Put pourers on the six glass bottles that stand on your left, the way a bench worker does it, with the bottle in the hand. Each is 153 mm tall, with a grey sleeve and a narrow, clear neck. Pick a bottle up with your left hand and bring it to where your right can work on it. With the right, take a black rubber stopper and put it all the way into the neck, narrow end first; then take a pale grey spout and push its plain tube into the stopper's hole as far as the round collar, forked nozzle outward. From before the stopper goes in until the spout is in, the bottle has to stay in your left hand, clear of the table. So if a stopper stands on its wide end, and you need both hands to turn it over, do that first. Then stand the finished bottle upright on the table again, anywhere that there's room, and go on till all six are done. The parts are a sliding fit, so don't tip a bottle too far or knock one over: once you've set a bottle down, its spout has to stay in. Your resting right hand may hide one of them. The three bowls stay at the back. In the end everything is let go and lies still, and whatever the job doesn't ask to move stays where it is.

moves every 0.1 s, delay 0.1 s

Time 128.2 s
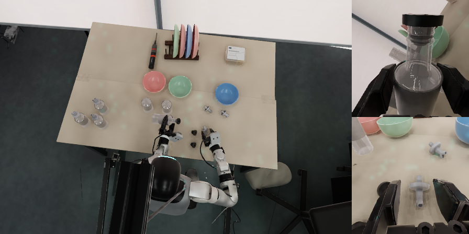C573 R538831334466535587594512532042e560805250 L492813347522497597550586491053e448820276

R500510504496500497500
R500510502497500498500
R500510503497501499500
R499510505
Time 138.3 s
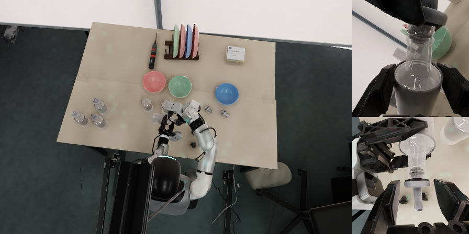C573 R501806338465593489533524591044e531760302 L491812347521496598552585492053e448820276

R517482498 L500502500
R514487498
R508493499
R505497500
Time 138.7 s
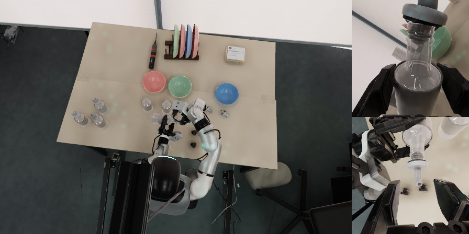C573 R506800338464592488533525591044e534757301 L491812347521497598552585492053e448820276

R502500501 L493499501499500498490
R502500501 L486498503498500496490
R502500501 L475494505497502490490
R502500501 L467491508497502486490
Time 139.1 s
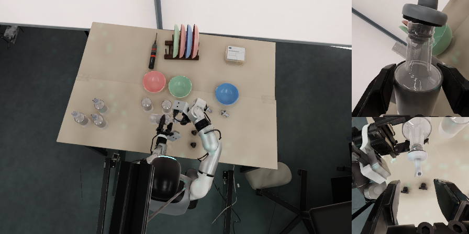C573 R507800337464593488533525591044e535756300 L488813348520499598554583489053e446820275

R502500501 L472490507498502487490
Re497494499 L472489507498503487490
Re496494499 L468491507498503486490
L463492508497503485490
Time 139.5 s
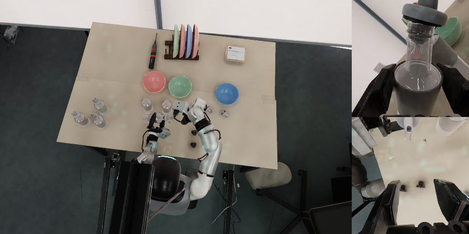C573 R507800338467594489533522592044e534755300 L476813351522501598565574484053e438818272

L462491508498503484490
L460491508498503485490
L460494508497502485490
L459493508497502484490
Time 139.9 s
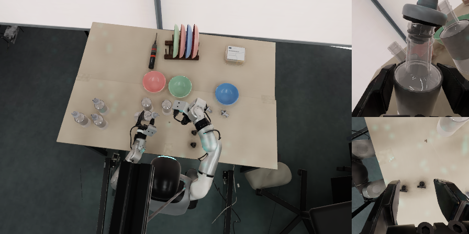C573 R507800338466593489533523592044e534755300 L462812353525503597577561479053e431815267

L458493507497502483490
L463493506497502486490
L466490508497502484490
L467487511496503482490
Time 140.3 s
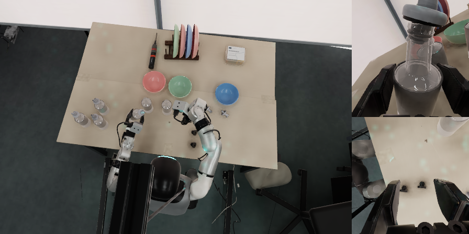C573 R507800338466593488533524591044e534755300 L449812355527504596586545474053e427813266

L472488520495502479490
L479487528495502479490
L487494535495502480490
Re496495499 L489503535494502483490
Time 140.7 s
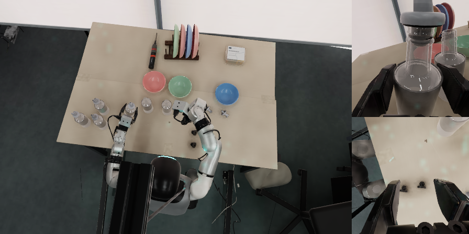C573 R507800338466593489533523592044e534754300 L442810363531503595593521469053e427812272

Re496495499 L491506531495502486490
L494508524497501490490
L496507519498501492490
L497505515499501494490
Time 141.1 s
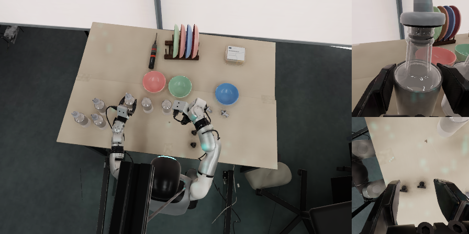C573 R507800338466593489533523592044e533753300 L440813374533505594594505467053e431811283

L497502513500501495490
L497498509501501497490
L498498505
L499499503
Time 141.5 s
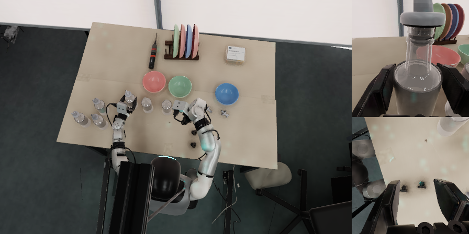C573 R507800338466593488533524591044e533753300 L440817378533506594594499467053e433810288

L499499504503501499490
L499498504503501499490
L499500502
L499502501
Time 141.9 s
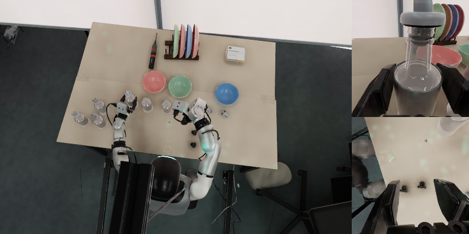C573 R507800338466593488533523591044e533753300 L440818378534504594594499466053e434810289

L499501501
hold
hold
hold
